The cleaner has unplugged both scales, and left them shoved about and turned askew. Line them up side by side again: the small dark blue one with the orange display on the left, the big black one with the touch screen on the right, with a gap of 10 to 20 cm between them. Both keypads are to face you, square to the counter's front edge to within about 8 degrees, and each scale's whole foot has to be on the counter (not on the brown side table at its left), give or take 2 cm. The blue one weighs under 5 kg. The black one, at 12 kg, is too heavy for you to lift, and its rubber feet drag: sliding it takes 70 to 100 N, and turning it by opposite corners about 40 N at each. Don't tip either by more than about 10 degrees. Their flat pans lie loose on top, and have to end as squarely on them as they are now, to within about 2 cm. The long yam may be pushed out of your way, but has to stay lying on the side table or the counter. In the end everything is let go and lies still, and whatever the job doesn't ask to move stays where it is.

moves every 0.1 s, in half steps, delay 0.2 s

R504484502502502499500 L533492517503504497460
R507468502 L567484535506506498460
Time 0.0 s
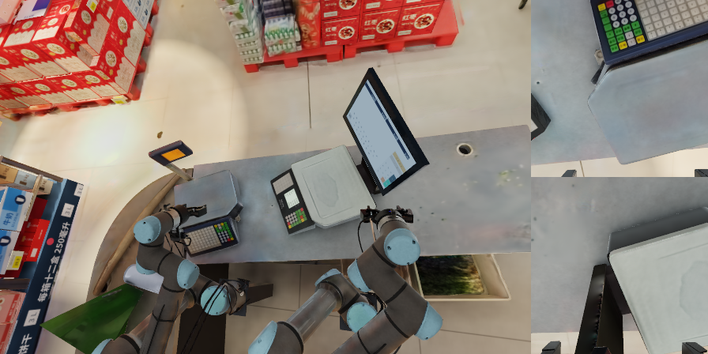C565 R548739304507586551400504507088 L368746320504588546401499511088

R511454504512512495500 L616472559510512494460
R514444507518520493500 L654462579516518491490
R515442508525528489500 L682456595522522489460
R515442511531534487500 L699452602525526486460
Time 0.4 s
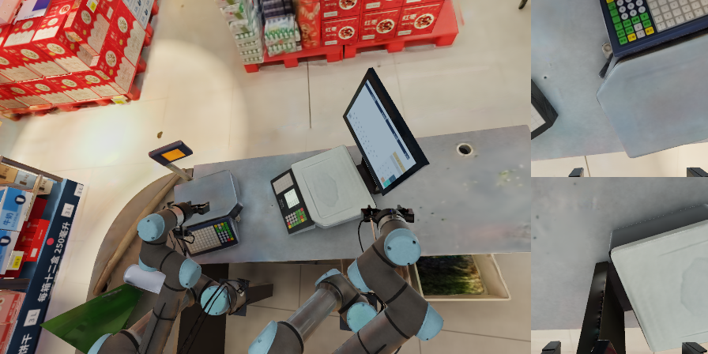C565 R549736304508585552400504509088 L374745324506587548401500513071

R513448512532536486500 L708448607530530485460
R512452514535538486500 L714448607531532484460
R512454514535538486500 L717446607533536483460
R510456515535538486500 L717446607534538482470
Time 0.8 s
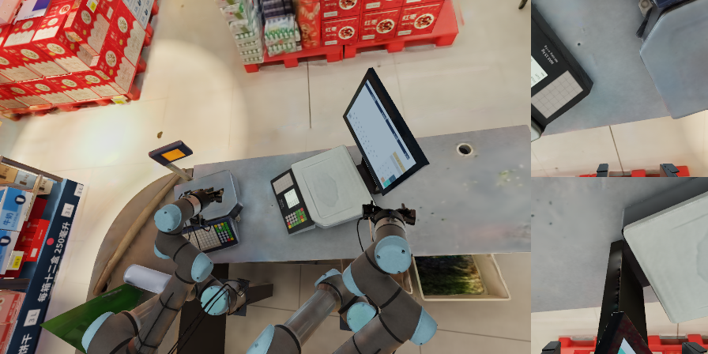C565 R551730305520578560403508522088 L396739336516582555403503523036

R510458515535538486500 L717446607536540480484
R509460516535538486500 L717446607537542479492
R509462516537538485500 L717446607540542479495
R509462516537538485500 L717446607540544479500
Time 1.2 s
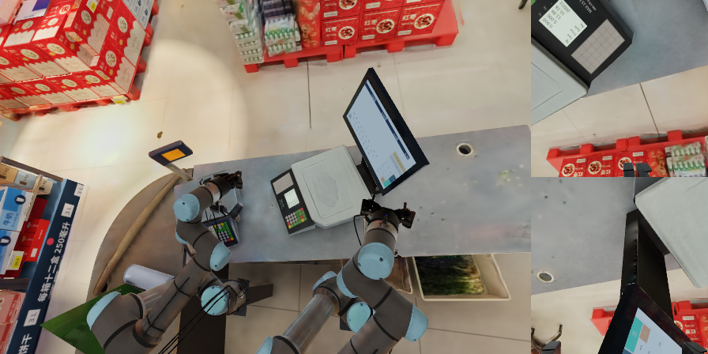C565 R552725307534567566408509539088 L422733349531572562408506538003

R508464519535538486500 L718446606542544478500
R508464519535538486500 L718446606542544478500
R507466520535538486500 L717448605540542479500
R508466522535538486500 L717448605540542479500
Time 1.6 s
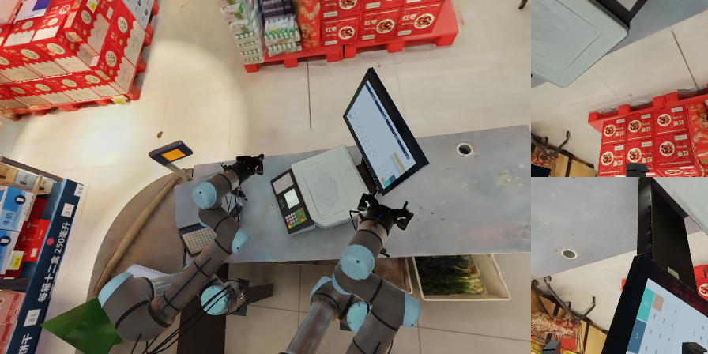C565 R553720309549555568416508554088 L447727362548558566417506555000

R507466523535538486500 L715448606539540480500
R508466525535538486500 L715448606539540480500
R506466526537538485500 L715448606537538482500
R508466528537538485500 L715450606534538482500
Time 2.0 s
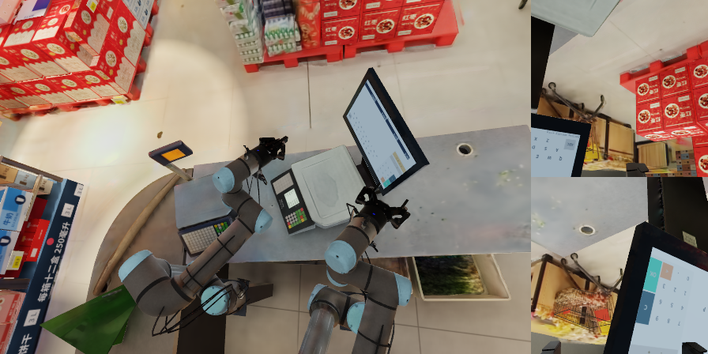C565 R555716312563542566426505567088 L473720375564542565428503569000

R509466529535538486500 L710452603531534484500
R509466532534536487500 L705454599530532485500
R510464533529532488500 L687458588524526488500
R510462533525528489500 L671462581521522490500
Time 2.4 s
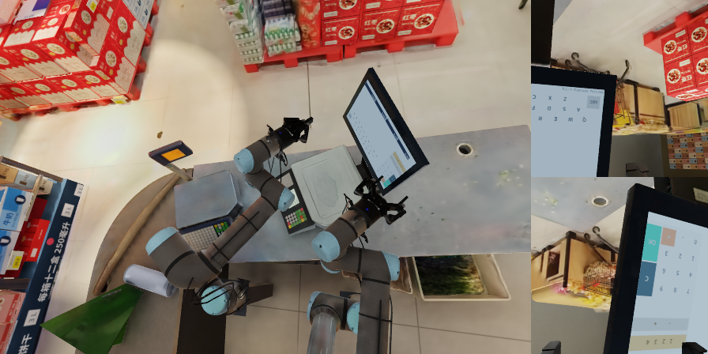C565 R556712315575528560438498578088 L498714388576528559439497579000

R512464532519520492500 L642470566516516491500
R512466529512512495500 L620476555513514494500
R508474522507506496500 L584484537509510495500
R507482515 L555492522506506498500
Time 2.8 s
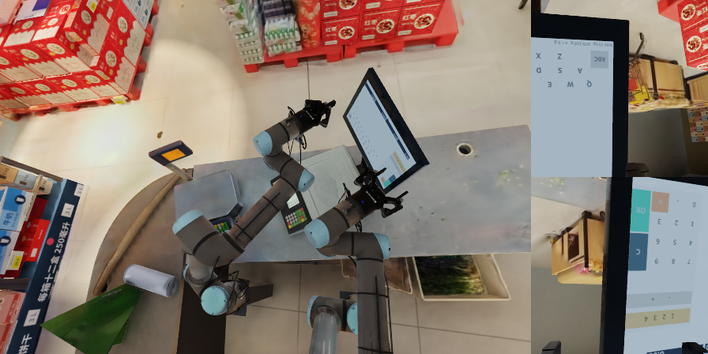C565 R557708319583518553448492585088 L519709398582519554447492584000

R504488507 L533496511
R501494504 L518500503
R501496502 L511502501
L507502499
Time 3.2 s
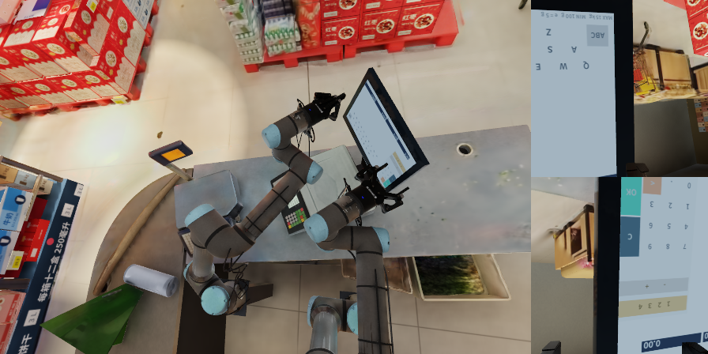C565 R558705321584516552449491585088 L526707402584517552449491586000

L504502499
hold
hold
hold
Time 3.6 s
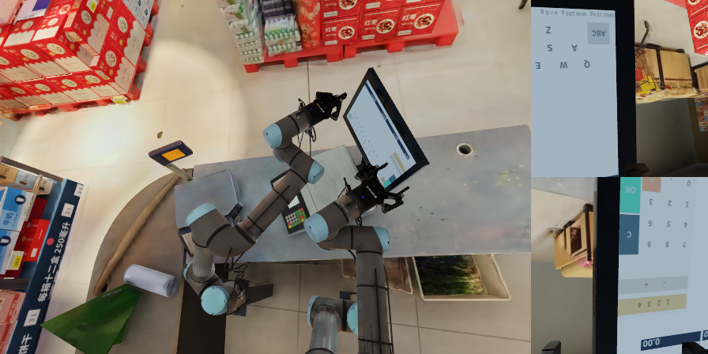C565 R558705321584516552449491585088 L527707402584516552449490586000

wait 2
R508504509 L510504502
R516508518 L519506504
R522510526 L528510508
R519510523 L523508509
R522510526 L527508511
R523512527 L530510511
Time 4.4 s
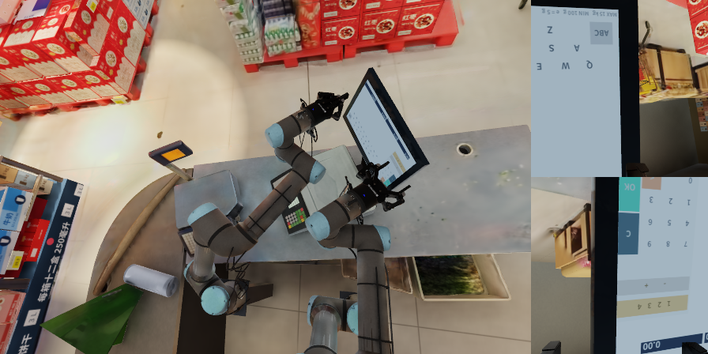C565 R560706323584516552449491586088 L529708402584517551450490586000

R527512532 L533510511
R522510526 L527508511
R523512527 L529510512
R523512527 L529510512
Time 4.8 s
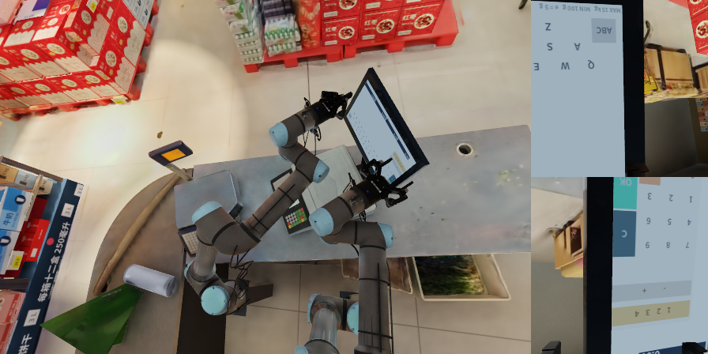C565 R563707326584516552449491586088 L533709404584517551450490586000

R525512529 L530510511
R519510523 L525508511
R519508523 L523508509
R518508521 L522508510
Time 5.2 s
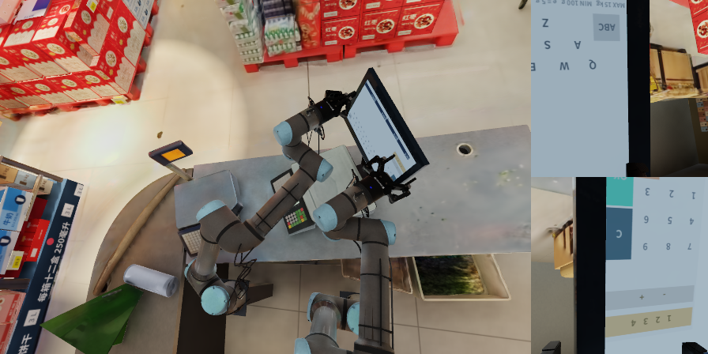C565 R565708329584516552449491586088 L536711405584517551450490586000

R514506517 L516506510
R513506515 L513506510
R510506512 L511504509
R508504512 L509504511
